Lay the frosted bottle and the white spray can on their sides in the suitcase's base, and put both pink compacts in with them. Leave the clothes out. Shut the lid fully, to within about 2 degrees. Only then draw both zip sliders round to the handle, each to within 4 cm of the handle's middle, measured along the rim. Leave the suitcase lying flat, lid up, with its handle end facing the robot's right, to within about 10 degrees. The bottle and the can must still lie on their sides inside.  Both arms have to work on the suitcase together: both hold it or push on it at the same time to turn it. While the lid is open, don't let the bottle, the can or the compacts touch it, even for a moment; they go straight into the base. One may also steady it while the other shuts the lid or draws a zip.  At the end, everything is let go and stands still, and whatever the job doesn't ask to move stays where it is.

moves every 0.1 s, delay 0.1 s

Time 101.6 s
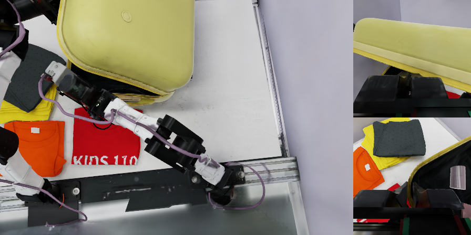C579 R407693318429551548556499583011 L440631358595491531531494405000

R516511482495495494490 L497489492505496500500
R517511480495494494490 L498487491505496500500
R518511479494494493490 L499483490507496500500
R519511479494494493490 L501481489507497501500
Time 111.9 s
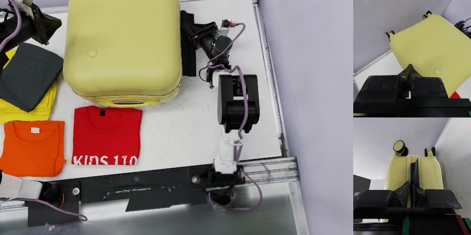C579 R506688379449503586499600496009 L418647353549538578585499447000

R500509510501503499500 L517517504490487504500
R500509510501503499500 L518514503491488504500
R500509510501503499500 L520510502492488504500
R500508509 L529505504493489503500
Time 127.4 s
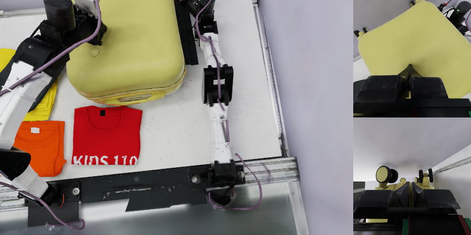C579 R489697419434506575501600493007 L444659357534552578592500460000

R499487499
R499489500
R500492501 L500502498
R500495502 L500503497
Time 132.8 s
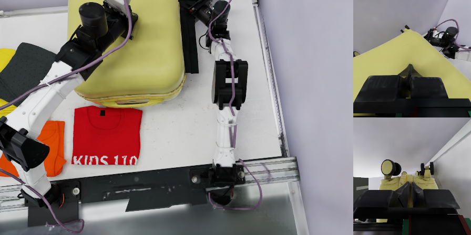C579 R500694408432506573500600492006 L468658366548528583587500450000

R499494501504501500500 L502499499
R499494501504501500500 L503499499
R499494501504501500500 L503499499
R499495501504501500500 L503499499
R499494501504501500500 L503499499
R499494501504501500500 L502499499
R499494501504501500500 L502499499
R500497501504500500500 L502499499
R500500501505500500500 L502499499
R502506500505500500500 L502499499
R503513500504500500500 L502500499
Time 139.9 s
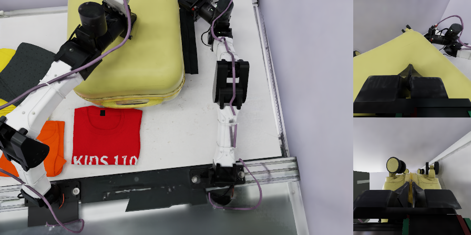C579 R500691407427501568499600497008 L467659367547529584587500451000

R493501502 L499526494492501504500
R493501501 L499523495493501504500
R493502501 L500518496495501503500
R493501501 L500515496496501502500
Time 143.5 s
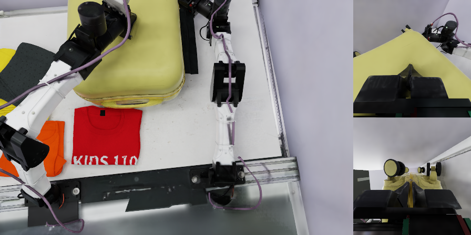C579 R496691410421502561500600496008 L467659367548529583587500450000

R489502507501499499500 L492558488482499510500
R489502507500503499500 L492557488482499510500
R487501508501504499500 L492558488483499510500
R487502508501505499500 L493556489483499509500
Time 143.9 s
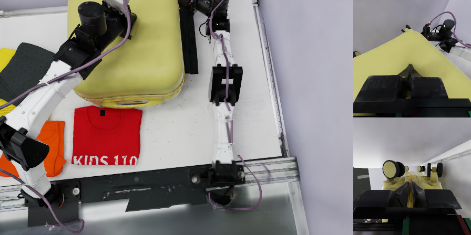C579 R495691411419502558500600496008 L467659367548529583587500450000

R487501509501506499500 L493554490484499509500
R489502508501506499500 L495542493488499507500
R490501507501505500500 L496533495491499505500
R491502506501504500500 L497526496493499504500
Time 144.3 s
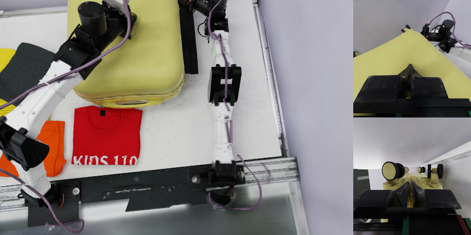C579 R494691412420502560500600496008 L467659367548529583587500450000

R492502506501504500500 L497523497494499503500
R492501505501504500500 L498518498495499503500
R492502505501504500500 L498515498496499502500
R492501505501503500500 L498512498497499502500
R493502504501503500500 L498509499497499501500
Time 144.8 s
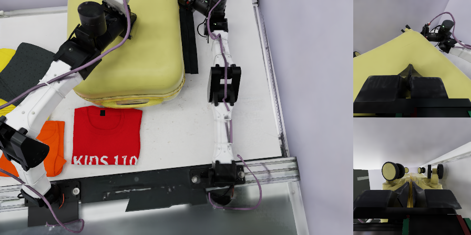C579 R493691412421502561500600496008 L467659367547529583587500450000

R496502502 L500506499498500501500
R499502500 L500504499499500500500
R500502500 L501500499
R500502499 L501499499500500499500
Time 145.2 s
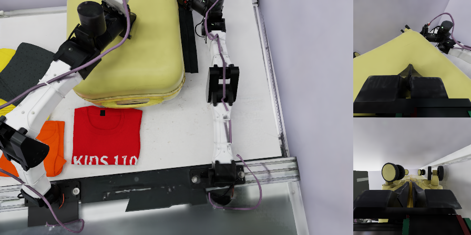C579 R492691413422502563500600497008 L467659367547529583587500450000

R500502499
R500502499
R500502499
R500502499
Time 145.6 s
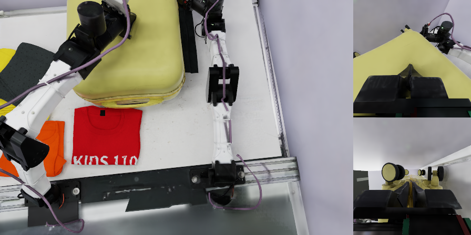C579 R492691413422501563499600498008 L467659367547529583587500450000

R500502499
R500502499
hold
R500502499
R500502499
hold
R500502499
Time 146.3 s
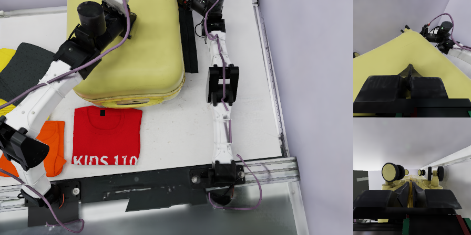C579 R492691413422501563499600498008 L467659367548529583587500450000

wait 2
L499497498499500501500
L499494497498501501500
L493485495498503501500
L485475494499506500500
L471472493500507500500
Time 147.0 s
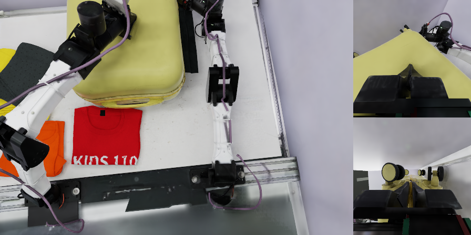C579 R492691413422501563499600498009 L468659366549530582586500449000

L459469492503508500500
L453467493505507500500
L450465493507506499500
L452464493509506499500
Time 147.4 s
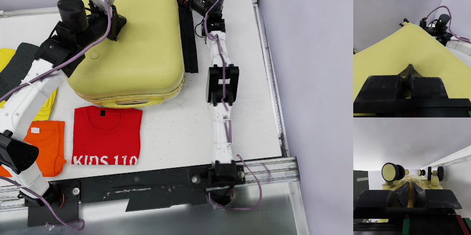C579 R492691413422501563499600498009 L458659363555535576582496443000

L454463491511507499500
L467463495512506499500
L467462496513505499500
L466462495514506499500
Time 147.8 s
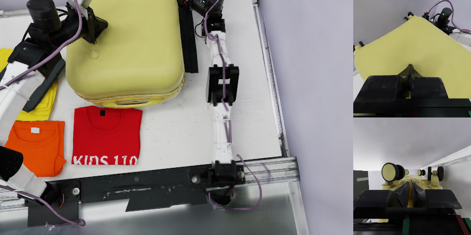C579 R492691413422501563499600498009 L444659360559536572579493439000

L458462491514506499500
L465462495514504499500
L463462495515504499500
L465463493516505499500
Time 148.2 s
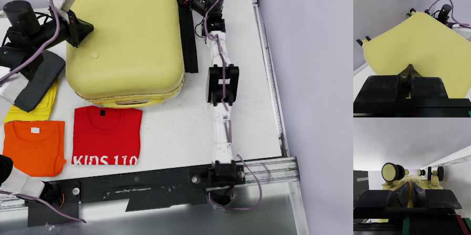C579 R492691413422501563499600498009 L433659357561536570577492437000

L460464489517506499500
L468462493516505499500
R500500499 L466465495517504500500
R500499499500499499500 L467467494517505500500
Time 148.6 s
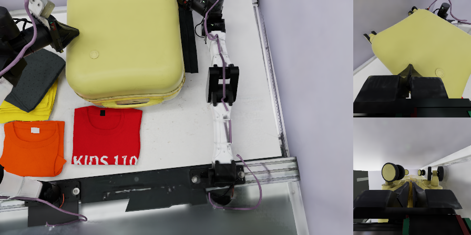C579 R492691413422501563499600498009 L422658353564533569575491434000

R500499499501499499500 L462471489517506501500
R505498498502500499500 L458473488518506501500
R510496497 L456475489520506502500
R514496496503501499500 L461480488520506502500
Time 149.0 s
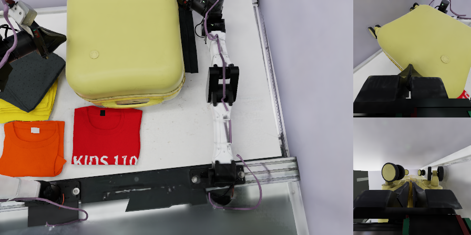C579 R492691413423501563499600497009 L411661349567531567573490432000

R519495496504502499500 L469488488519507503500
R524494495505504499500 L473494489519508503500
R528492496505504499500 L476497490519508504500
R528476495510506500500 L482501491518508504500
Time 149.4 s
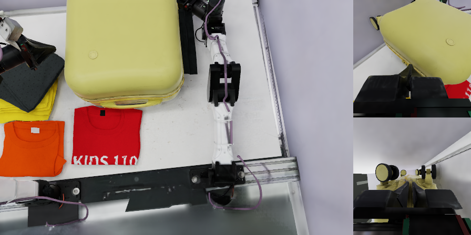C579 R493699411424507565500599490009 L401669343570528565570490429000

R529451497516508500500 L486505492518507505500
R529438497519509500500 L491507492517508505500
R526433501520507500500 L493496498517506505500
R525433502521507501500 L495498499517506505500
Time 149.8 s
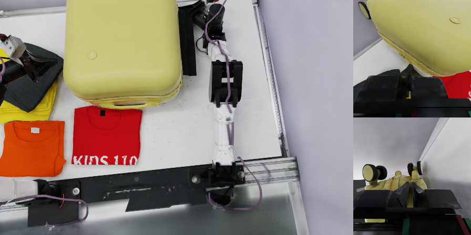C579 R496706407427513568501599483009 L398679337574527561565490425000

R526435501520508501500 L497504499515506504500
R528436498519509501500 L500517495513506504500
R529436495518510501500 L504521495511505504500
R529437494518511501500 L508524497510505504500
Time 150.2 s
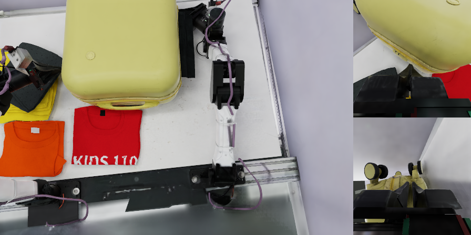C579 R497706404431513571501599484009 L400686332577526558561493421000

R527438498518509501500 L506514502510504503500
R524439498518509501500 L510504507510503503500
R522441496517508501500 L515496510510503503500
R517443494516508501500 L516491511510502503500
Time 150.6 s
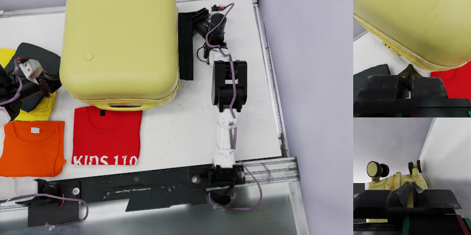C579 R500706400436514576501598483009 L402695329579527556559491420000

R511442495517506501500 L512491512508500502500
R507442504518504502500 L519490508507501501500
R505443510518501502500 L526489504506503500500
R504443512517500502500 L525488503506504500500
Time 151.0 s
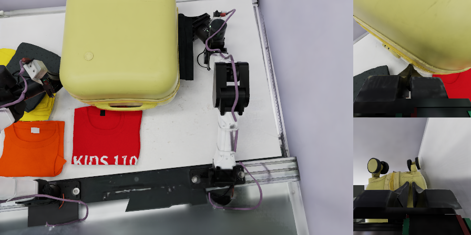C579 R501706396440516578501598481009 L403697330576528558562495422000

R503442515518499502500 L528485498506506499500
R501443517517498502500 L530483495506507499500
R500444518517497502500 L530482493507507498500
R500447515517496502500 L527480494507507498500
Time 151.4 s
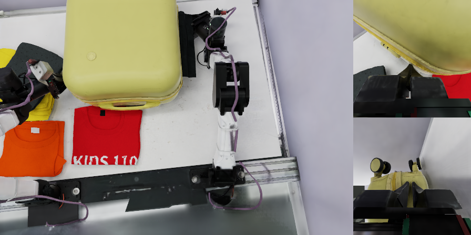C579 R501703398441515579501598482008 L406699329575529559563495423000

R499455512516496502500 L524479495507507498500
R499460511514495502500 L522477497507507498500
R499461510514495502500 L521477497508506498500
R499461509514496502500 L520477498508506498500
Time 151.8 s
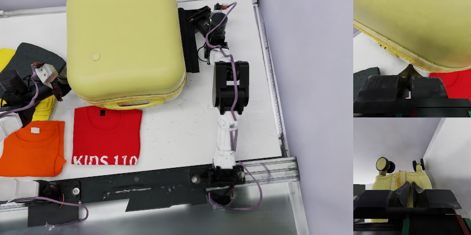C579 R501701401440513579501599485008 L409700327575530558562494422000

R500462506513496502500 L517477499508506498500
R500462505513496502500 L513477501508506498500
R500462505513496502500 L510477500508507498500
R500462505513496502500 L510476500508507498500
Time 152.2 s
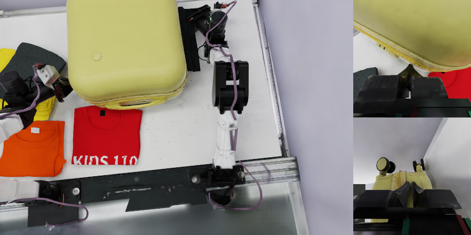C579 R501700402440513579501599485008 L410700326575530559563494422000

R500464504513497502500 L510476500508507498500
R501469502511497502500 L510476501508507498500
R502476500509498502500 L510476501508506498500
R501481500508499501500 L510476502509506498500
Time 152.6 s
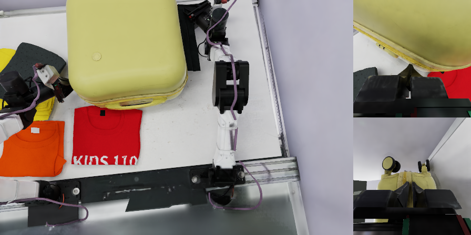C579 R500695403438508578501600491008 L410700326575530558563494422000

R501487500506500501500 L510477502509506498500
R501489500504500501500 L509478503509506498500
R501492500503500500500 L509480503508506498500
R501495500 L508483503507505499500
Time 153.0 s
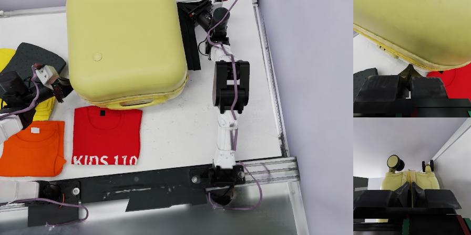C579 R501692403437504577500600495008 L411698326576529558562494421000

R501496500 L507484504507505499500
R501497501 L506484504507504499500
R501498501 L506485505506504499500
L505487505506503499500
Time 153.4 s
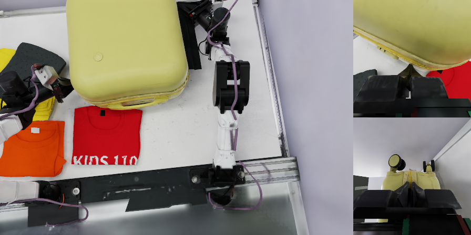C579 R501691403436502577500600497008 L411697325578528556560494420000

L504488506506502500500
L503490506505501500500
L502491506504500501500
L502491506504500501500
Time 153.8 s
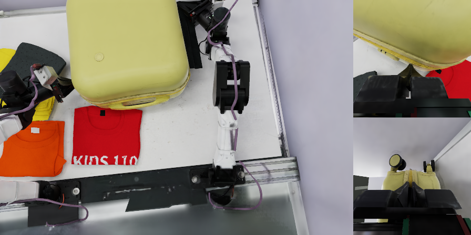C579 R501691403437502577500600497008 L412696325579527555558495419000

L502491506504500501500
L502492506504500501500
L501494506503500501500
L501495506503500501500
L501495506503500501500
